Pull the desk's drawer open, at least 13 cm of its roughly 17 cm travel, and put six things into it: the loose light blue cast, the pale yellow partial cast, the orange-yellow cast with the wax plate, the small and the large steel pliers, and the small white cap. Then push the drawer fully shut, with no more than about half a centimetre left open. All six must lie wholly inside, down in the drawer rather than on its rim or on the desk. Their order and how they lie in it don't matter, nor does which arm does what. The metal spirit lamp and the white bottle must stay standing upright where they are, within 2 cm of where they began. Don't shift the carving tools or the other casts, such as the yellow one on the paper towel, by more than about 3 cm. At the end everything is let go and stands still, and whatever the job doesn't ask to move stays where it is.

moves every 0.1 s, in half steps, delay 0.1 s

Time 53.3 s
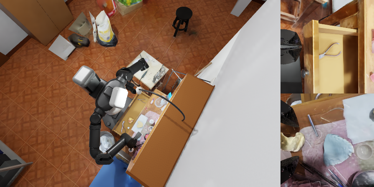C571 R478891236493600495576502435069e421791216 L490909388552577463442500419000e511810441

R500506500500502500461e506490498
R500502500500500500469e506486498
R502500496499500498485
R501502497499500498486
R501502497500500500486
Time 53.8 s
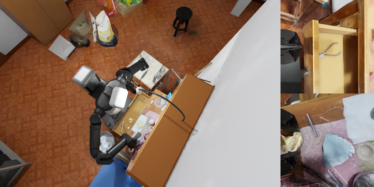C571 R478893237493600495575502434046e422791216 L490909388552577463442500419000e511810441

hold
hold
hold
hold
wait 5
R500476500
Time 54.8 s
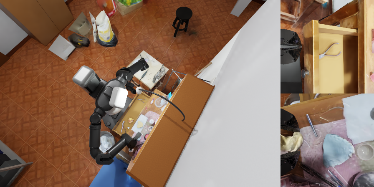C571 R478893237493600496575503434046e422790216 L490909388552577463442500419000e511810441

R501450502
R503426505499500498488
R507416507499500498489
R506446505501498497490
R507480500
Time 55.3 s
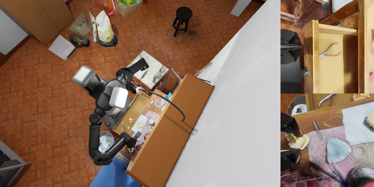C571 R478879238492600495575502434034e421785215 L490909388552577463442500419000e511810441

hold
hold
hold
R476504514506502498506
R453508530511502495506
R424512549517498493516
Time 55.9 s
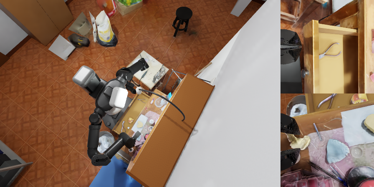C571 R475878239494600498575503434034e416784215 L490909388552577463442500419000e511810441

R411512561520494494513
R399514561520494494520
R401514560522496493515
R418512546520508494515
R438508533515520494509
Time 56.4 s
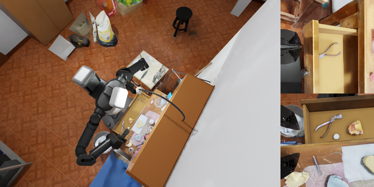C571 R454881254502599516578508438058e389782217 L490909388552577463442500419000e511810441

R467504512510530493507
R487502502508536494500
R510498486503538493505
R520496477499540496500
R527494472498540497506
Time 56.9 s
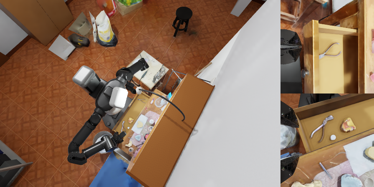C571 R449882256514597521557510418068e376778222 L490909388552577463442500419000e511810441

R532492469496538498505
R536492468496536498508
R539492469495538496506
R542492466495542496509
R542492466496542498507
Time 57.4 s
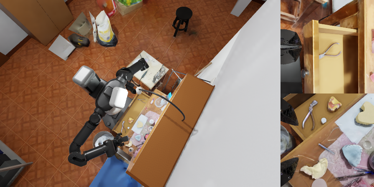C571 R457880249522597512524506403077e379778221 L490909388552577463442500419000e511810441

R546492461496546501506
R548492460496550501500
R546492461494548499500
R541492465496546501500
R529496475498538501500
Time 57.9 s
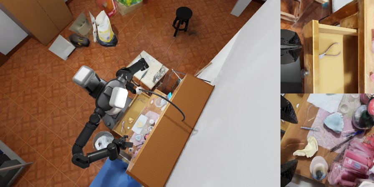C571 R470878240525597497480502402084e384779219 L490909388552577463442500419000e511810441

R523498480497530499500
R507500493498516501500
hold
hold
hold
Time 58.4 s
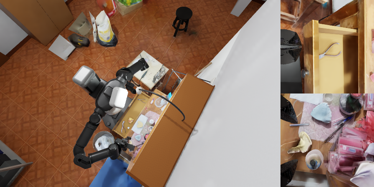C571 R473877236524597491463501407084e387781218 L490909388552577463442500419000e511810441

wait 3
R502524499498502501500
R502546496496504501500
R501556497
R502554499
R503546498
R502538499
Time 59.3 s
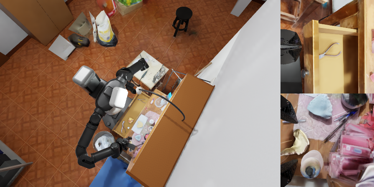C571 R475888236523597489461499408084e391784217 L490909388552577463442500419000e511810441

R502530499
R502524499
R500512500501500502461
R500504500500500500461
R502500499500500500468
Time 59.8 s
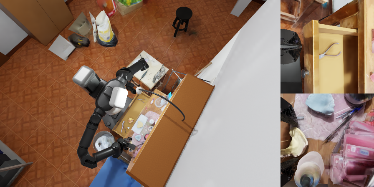C571 R475894235523597489461499408073e394786216 L490909388552577463442500419000e511810441

R502500499500500500478
R500500500500500500478
R500500500500500500478
R498474501
R495448503
R500424500
R499414498
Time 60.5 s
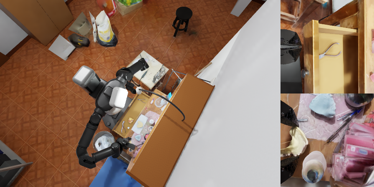C571 R473888237521597490461499408068e392784217 L490909388552577463442500419000e511810441

R502444496
R507478496
R502496499
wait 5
R508496526500496500490
R513492554502494499490
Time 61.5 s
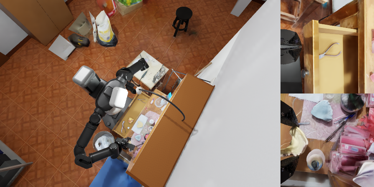C571 R473879237522597489461498408068e389781217 L490909388552577463442500419000e511810441

R516490591506488501490
R513492608507484503490
R512494625514478503490
R507496631518476505490
R504506628519474506490
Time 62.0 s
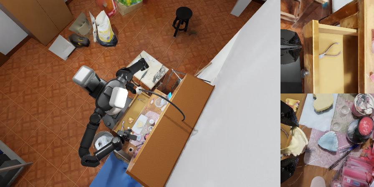C571 R477876261522597498473504404068e400785215 L490909388552577463442500419000e511810441

R503514629520472508490
R508528625512478507490
R514540621504486502490
R514550621500490500490e616556532
R517556617494494499490e620562549
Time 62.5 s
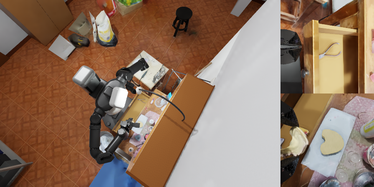C571 R481881293519598511490513401068e423795218 L490909388552577463442500419000e511810441

R519562610492496498490
R519566613492498498490
R517566600492500498490
R515566589493498497490
R510566554e549532561
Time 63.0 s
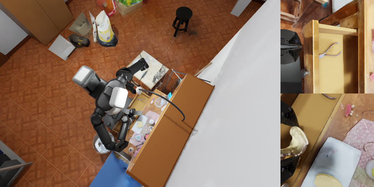C571 R488896319522597503491505401068e449812235 L490909388552577463442500419000e511810441

R501564530e533516541
R503560505
R502556503
R498548501
R497540502
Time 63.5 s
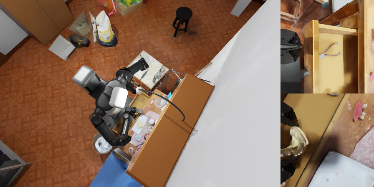C571 R490911324523597502491504400068e454818243 L490909388552577463442500419000e511810441

R499532503
R498526504
R498514504498500501514
R497508502498500501511
R498502504500498500509
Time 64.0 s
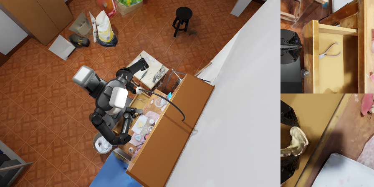C571 R490917324522597501491504400072e454820245 L490909388552577463442500419000e511810441

hold
R497502502
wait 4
R497476502
R496450501
R499428498499498498500
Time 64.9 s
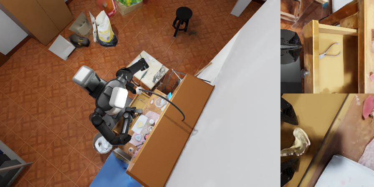C571 R489914325522598502492503400078e454819244 L490909388552577463442500419000e511810441

R501420497499496498500
R491422480503492501500
R482426456504490502500
R474426426506490505500
R468422410509490506500e438394409
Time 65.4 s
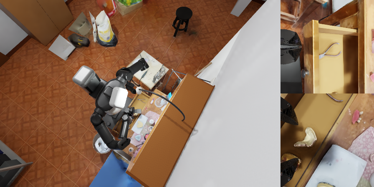C571 R484896319519598505499505400078e451808235 L490909388552577463442500419000e511810441

R488430387504494502500e427390417
R504442378499492498500
R535464374494494495506
R557478374490496490506
R568486369488496486506
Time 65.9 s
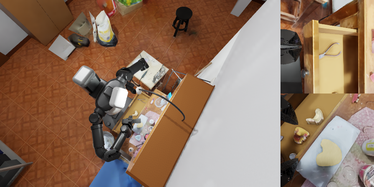C571 R484882291517598508508507401081e434786218 L490909388552577463442500419000e511810441

R564488370488494486500
R553486372490494490500
R543482374493494493500
R532482394496496493500
R523484412497496495500
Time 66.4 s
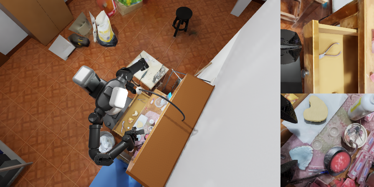C571 R496880260525597503516499401085e424778215 L490909388552577463442500419000e511810441

R512492453
R509494482
hold
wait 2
R505518497499504498500
R508538494496506498500
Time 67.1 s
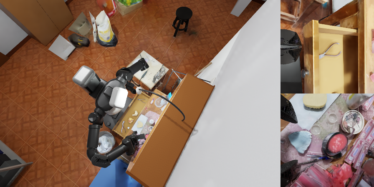C571 R498878251527596502517497402085e421776214 L490909388552577463442500419000e511810441

R502552499
R498552501
R498544501
R498536501
R499530503
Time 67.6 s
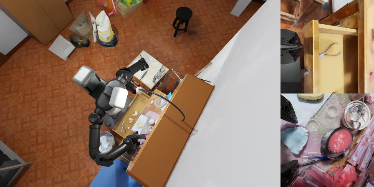C571 R500889251528596500515495401085e424781215 L490909388552577463442500419000e511810441

R500526500
R498516501498500501462
R498506501498500501462
R498502501500500500468
R498502501501500502479
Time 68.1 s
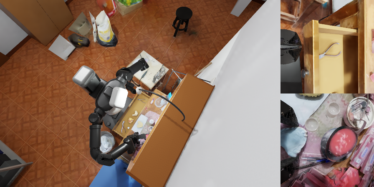C571 R500892251528596499515495401069e426782215 L490909388552577463442500419000e511810441

R498502501501500502479
R498502501500500500479
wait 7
R494476499
R493452500
R499424498
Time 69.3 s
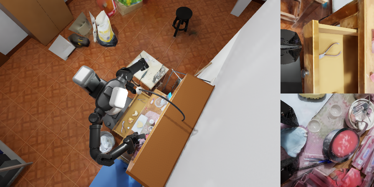C571 R498890251526596500515496401069e424781215 L490909388552577463442500419000e511810441

R503410498
R507442496
R511476498
R504494499
R504496499
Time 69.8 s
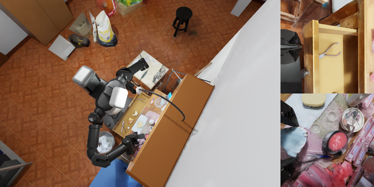C571 R498878251527596500515495401069e421776214 L490909388552577463442500419000e511810441

R503496498
R503496498
R504496499
R504496499
R504496499
R504496499
R504496499
R504496499
R502498499
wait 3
R501498530502500499490
R503496561
R501496601504496499490
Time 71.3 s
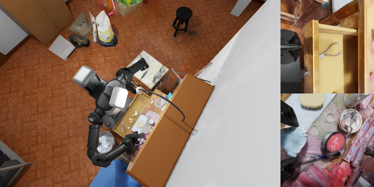C571 R499877254528596499514495401069e423776215 L490909388552577463442500419000e511810441

R503496619506494498490
R505496632507490496490
R508498637505488494490
R511500640506482491490
R515502640504478488490
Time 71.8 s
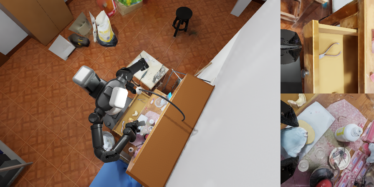C571 R502876285533594505521498402069e437781219 L490909388552577463442500419000e511810441

R527508632503470479490
R534512632503464472490
R530522622505468475490e567536549
R522532618506470481490e560538553
R505542603505488497490
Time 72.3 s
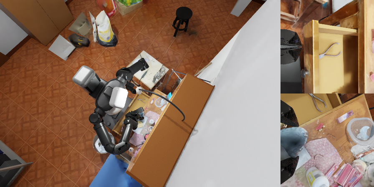C571 R511878318549585519545493411069e456790230 L490909388552577463442500419000e511810441

R485546599504506509490
R467546587506520523490
R459546574507530532490
R458552563508536533490
R457556561510536532490
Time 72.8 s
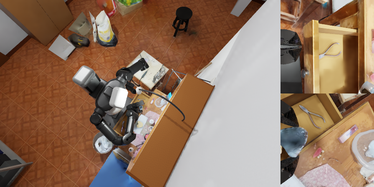C571 R506890339539591517533503406069e466804246 L490909388552577463442500419000e511810441

R468568541507524522490e479576541
R479574526506514513490e471566529
R488572511503508508490
R495562506
R497552502
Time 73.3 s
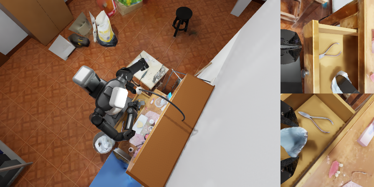C571 R501906346528595516516512402069e463819255 L490909388552577463442500419000e511810441

R494544502e479530512
R494534502e477530509
R494528502
R498514501500500500514
R500506500500500500511
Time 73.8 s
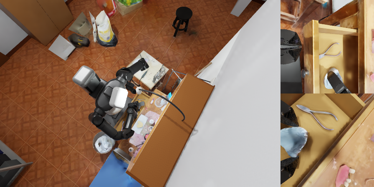C571 R500915346528595516516511402070e460824258 L490909388552577463442500419000e511810441

R497502502500500500509
R497502502e489512502
R497502502e489510502
hold
hold
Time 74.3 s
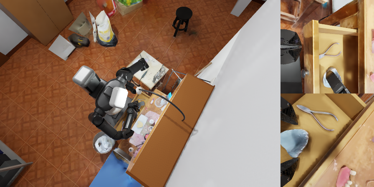C571 R500915347528595516516511402079e459825258 L490909388552577463442500419000e511810441

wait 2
R499480498
R499456498
R501434502
R504424502
R507412496502500503500
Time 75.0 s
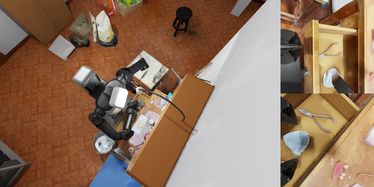C571 R500906346528595515515511402079e460823256 L490909388552577463442500419000e511810441

R507402488502500506500e514468478
R517406472501504509511e515458473
R515416465501504512511
R508442456496500505511
R496462459493496500506
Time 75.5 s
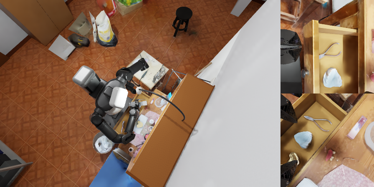C571 R501885340520597515513512402088e463813249 L490909388552577463442500419000e511810441

R484472458490494500500e510446469
R485468457492492498500e512434468
R491482470493494497500
R496496491
R496502501
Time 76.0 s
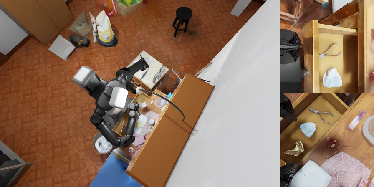C571 R499879331520598509516506402092e464804243 L490909388552577463442500419000e511810441

hold
hold
L512500492
L523500484
L533498478
L536498475
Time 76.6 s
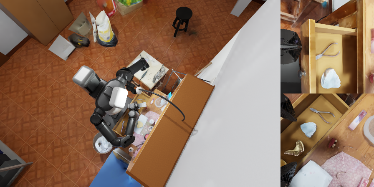C571 R498879331520598509517506402092e464804243 L492909386552578463442500419000e512809441

L543498471e506476508
L555496463e507474510
L567494457
L574494452
L581492448
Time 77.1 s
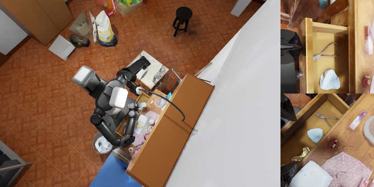C571 R498879331520598509517506402092e464804243 L503910379550579464442500419000e514803442

L585492444
L579490446
L571490452
L555492460
L547492466
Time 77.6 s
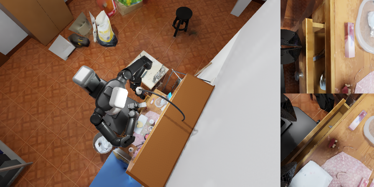C571 R498879331520598509517506402092e464804243 L519910369551578464442501418000e518799441

L537494472
L531494474
L524494479
L523494480
L515496487
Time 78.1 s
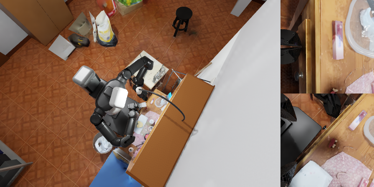C571 R498879331520598509517506402092e464804243 L526910364551578464442501418000e520798439

L509496489
L506496491
L505496494
L505496494
L505496494
L505496494
L505496494
L504498495
L502498496
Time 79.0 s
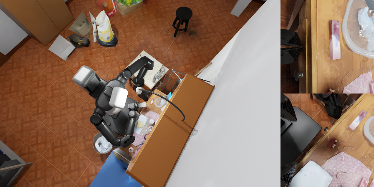C571 R498879331520598509517506402092e464804243 L527909363552578464442500418000e520798439

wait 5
L479490512500500500528
L458482526500500500528
L438468544502498503540
L429456556503498505540
L444456545502498503540
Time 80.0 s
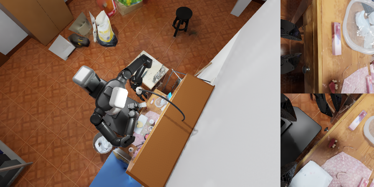C571 R498879331520598509517506402092e464804243 L520902366552576462441500419036e516795444

L457466539504498502540
L476482521504498502536
L486498515502498503524
L494504509501500502512
L494504509501500502505
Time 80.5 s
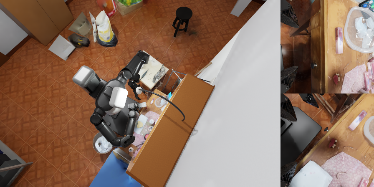C571 R498879331520598509517506402092e464804243 L514896371552576462442500419090e509789451

L494506509
L494506509
L492506510
L491504508
L491506508
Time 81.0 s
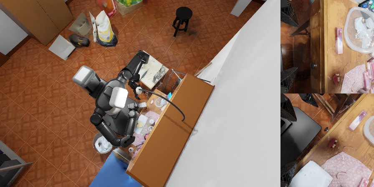C571 R498879331520598509517506402092e464804243 L514896371552576462442499419093e509789451

L493506507
L493504507
L493504507
L493506507
L493504507
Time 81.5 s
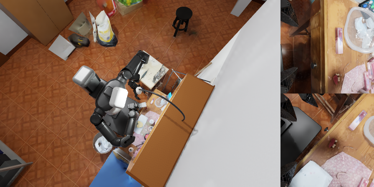C571 R498879331520598509517506402092e464804243 L514896371552576462442499419093e509789451

L493504507
L493506507
L493504507
L493504507
L493506507
